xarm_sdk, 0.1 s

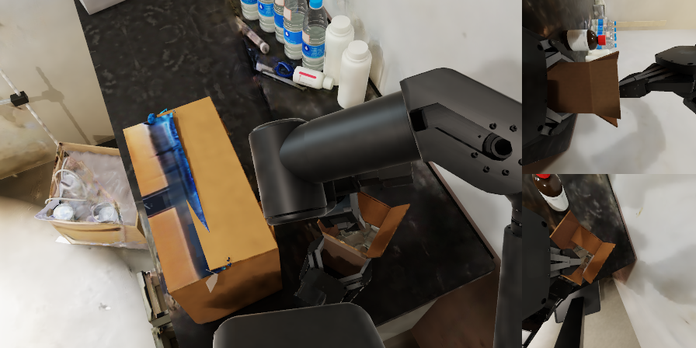R 346 -132 211, -8 -37 -93, -99 10 5, 0. L 346 -130 104, 79 -61 5, -61 -79 0, 84. Camera 11 3 997, 50 2 -87, -8 -99 -7
right.set_servo_cartesian([346.1, -132.3, 211.1, 177.2, -22.0, -94.5])
right.set_gripper_position(0)
left.set_servo_cartesian([346.0, -129.8, 103.9, 4.7, -87.3, 137.9])
left.set_gripper_position(667)

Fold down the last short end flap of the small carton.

right.set_servo_cartesian([322.7, -114.0, 224.7, 177.5, -20.5, -89.1])
left.set_gripper_position(525)
